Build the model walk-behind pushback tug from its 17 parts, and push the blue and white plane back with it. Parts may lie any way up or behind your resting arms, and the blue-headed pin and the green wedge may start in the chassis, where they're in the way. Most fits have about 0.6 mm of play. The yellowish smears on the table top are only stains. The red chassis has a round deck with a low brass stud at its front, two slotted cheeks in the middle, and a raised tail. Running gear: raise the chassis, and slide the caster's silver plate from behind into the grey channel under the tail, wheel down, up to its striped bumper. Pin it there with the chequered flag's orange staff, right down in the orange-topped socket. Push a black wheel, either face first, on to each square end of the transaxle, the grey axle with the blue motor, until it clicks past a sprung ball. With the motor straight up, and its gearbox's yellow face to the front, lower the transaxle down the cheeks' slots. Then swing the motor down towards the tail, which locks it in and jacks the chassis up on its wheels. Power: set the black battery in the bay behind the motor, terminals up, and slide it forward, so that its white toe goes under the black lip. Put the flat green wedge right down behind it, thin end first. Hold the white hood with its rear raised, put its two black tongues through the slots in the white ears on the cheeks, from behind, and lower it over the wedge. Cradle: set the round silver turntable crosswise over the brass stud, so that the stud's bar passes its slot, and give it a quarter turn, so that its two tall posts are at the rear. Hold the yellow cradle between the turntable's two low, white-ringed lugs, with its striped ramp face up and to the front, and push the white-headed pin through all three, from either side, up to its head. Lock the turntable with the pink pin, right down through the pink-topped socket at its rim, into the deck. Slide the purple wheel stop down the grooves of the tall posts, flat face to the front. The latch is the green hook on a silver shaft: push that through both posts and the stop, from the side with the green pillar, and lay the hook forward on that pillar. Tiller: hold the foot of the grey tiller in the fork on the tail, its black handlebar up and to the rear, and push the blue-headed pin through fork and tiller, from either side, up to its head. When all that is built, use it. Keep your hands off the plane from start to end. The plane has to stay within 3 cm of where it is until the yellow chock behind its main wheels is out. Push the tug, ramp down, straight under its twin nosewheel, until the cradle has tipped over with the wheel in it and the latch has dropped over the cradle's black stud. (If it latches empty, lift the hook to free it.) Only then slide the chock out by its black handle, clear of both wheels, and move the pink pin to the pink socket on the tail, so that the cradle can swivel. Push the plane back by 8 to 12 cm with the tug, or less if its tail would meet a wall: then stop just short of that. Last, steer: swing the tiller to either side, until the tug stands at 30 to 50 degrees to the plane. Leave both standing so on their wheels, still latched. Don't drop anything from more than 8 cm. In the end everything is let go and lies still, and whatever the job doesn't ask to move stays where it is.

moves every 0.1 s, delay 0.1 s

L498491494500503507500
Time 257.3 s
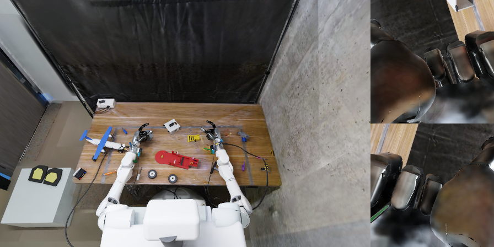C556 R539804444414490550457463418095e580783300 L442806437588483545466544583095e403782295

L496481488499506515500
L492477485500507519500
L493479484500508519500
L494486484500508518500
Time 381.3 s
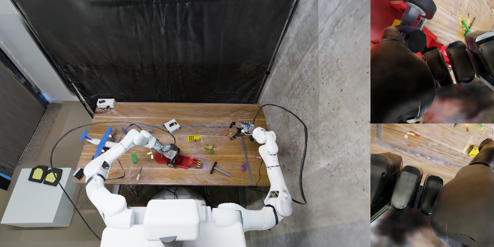C556 R583782416466594496487491401086e615747296 L482819395512589543597499476029e392745333

L502506499
L502506499
L502506499
L502506499
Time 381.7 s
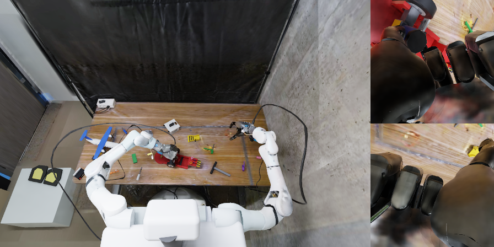C556 R583782416466594496487491401086e615747296 L482822395512589543597499476029e393746333

L502507499
L502506499
L502503499
L502500499
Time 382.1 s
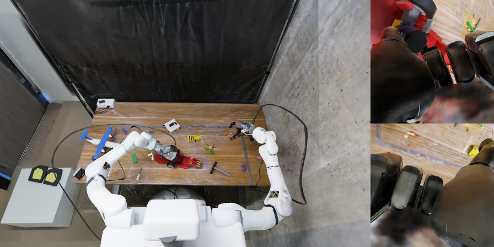C556 R583782416466594496487491401086e615747296 L482824394512589543597499476029e393747333

L502499499
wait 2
L504499498502500507490
L506499498504500514490
L508499497505501518490
L508499497505501518490
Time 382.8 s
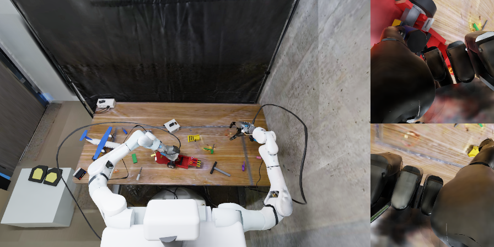C556 R583782416466594496487491401086e615747296 L484824394500589546597512477029e397746336

L509499498505501518490e528489521
L509500498505501517490e530485522
L506500501505502518490
L504502502506501519490
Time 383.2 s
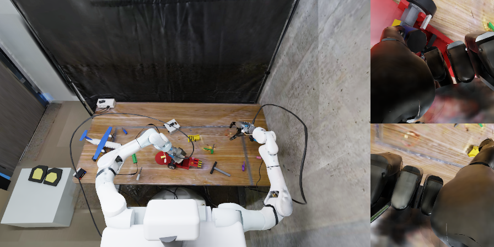C556 R583782416466594496487491401086e615747296 L488825392480584550591535478029e408744343

L505502502506501519490
L507503500505501518490e541480516
L506503501505501518490e543474516
L501504503506501520490
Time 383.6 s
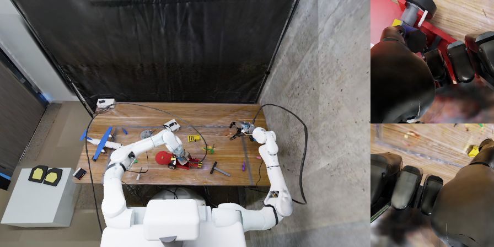C556 R583782416466594496487491401086e615747296 L491826391461574555579557480029e424740349

L498505505507501521490
L502505503506500519490
L501503503504500512490e533486500
L497501503502501505490e512488502
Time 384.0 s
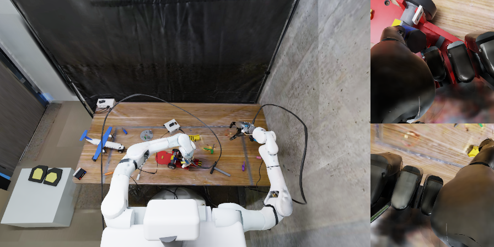C556 R583782416466594496487491401086e615747296 L493827391445559559563576483029e442735351

L493500505
L493500504
L496500503
L496500503
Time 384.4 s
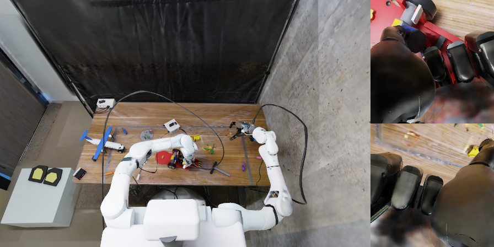C556 R583782416466594496487491401086e615747296 L493828391444557560561577483029e445733352

L496500503
L498500502
L498500502
hold
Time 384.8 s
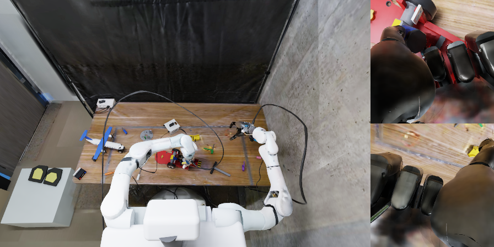C556 R583782416466594496487491401086e615747296 L492828392444557560561578484029e444733352

hold
hold
L500500500500499500530
L500500500500500500530
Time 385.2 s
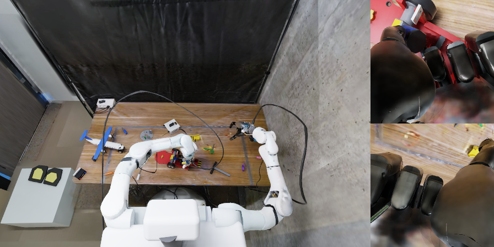C556 R583782416466594496487491401086e615747296 L492828392444557560561578484030e444733352

L501500500500500500523
L501500498
L501500497
hold
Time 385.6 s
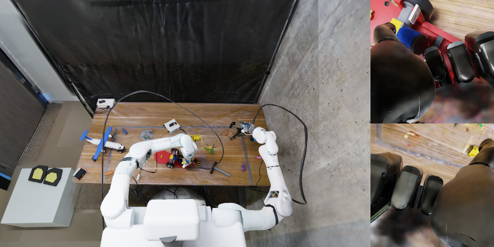C556 R583782416466594496487491401086e615747296 L492828392443556560561578484053e444733352

hold
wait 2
L501498499
L502496498
L504492497
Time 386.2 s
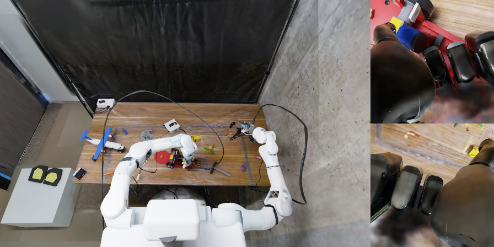C556 R583782416466594496487491401086e615747296 L492827392443557560561578484053e445732352

L506489495e502482504
L508485493e503477505
L507479495
L504486499
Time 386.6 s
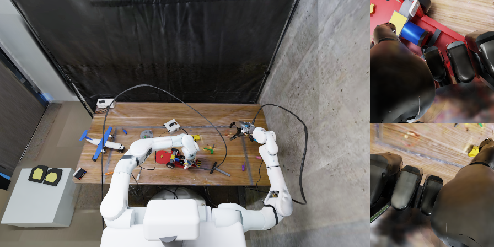C556 R583782416466594496487491401086e615747296 L495823388443558559561577483054e445727353

L503494501
hold
hold
hold
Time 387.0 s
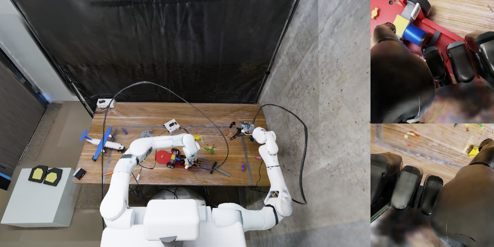C556 R583782416466594496487491401086e615747296 L496820388443557560561578484054e444725354

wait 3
L488491503500493496500
L477482506500486492500
L469476512501483490500
L470476511500483489500
L471478510500483489500
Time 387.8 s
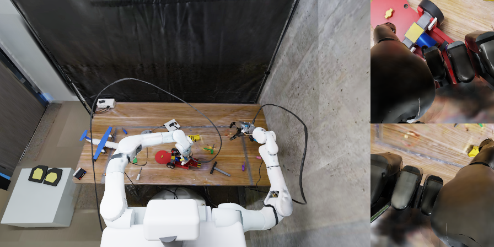C556 R583782416466594496487491401086e615747296 L487814390440563549570571496054e430722354

L471480510500483489500
L471482509500483489500
L471482509500483490500
L471483509500483490500
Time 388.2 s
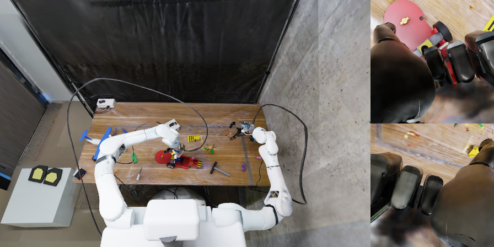C556 R583782416466594496487491401086e615747296 L476807393439572535579560514054e411720351

L471483509500483489500
L471484509500483489500
L471486508500483489500
L471487508500483489500
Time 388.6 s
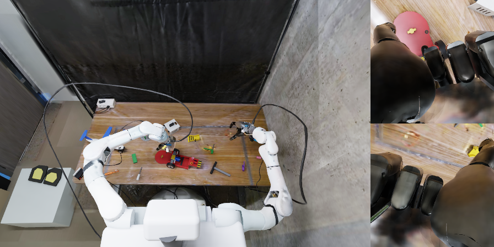C556 R583782416466594496487491401086e615747296 L465801396444580521581548533054e396718344

L470487508499483490500
L470487508499483490500
L470487508500483490500
L470488508500483490500
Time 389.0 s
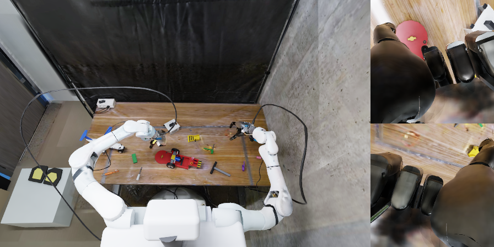C556 R583782416466594496487491401086e615747296 L453796399453588508577537551054e384718334

L470489508500483489500
L470489508500483489500
L469490508500482490500
L470490508500483490500
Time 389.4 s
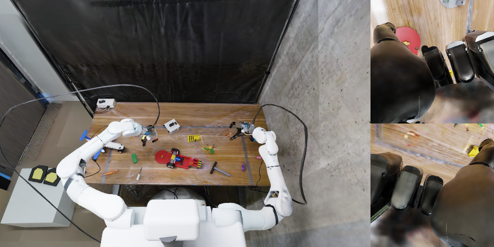C556 R583782416466594496487491401086e615747296 L442791402466594498568526569054e375717323

L470491507500483490500
L469491507499483490500
L469491507499483490500
L468492509500482490500
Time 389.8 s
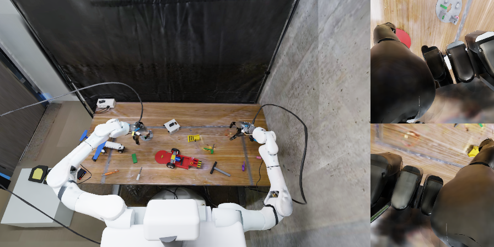C556 R583782416466594496487491401086e615747296 L431787404481598491553518583054e369717314

L467492509500482491500
L468493508500483491500
L469493508500483490500
L468495508499483490500
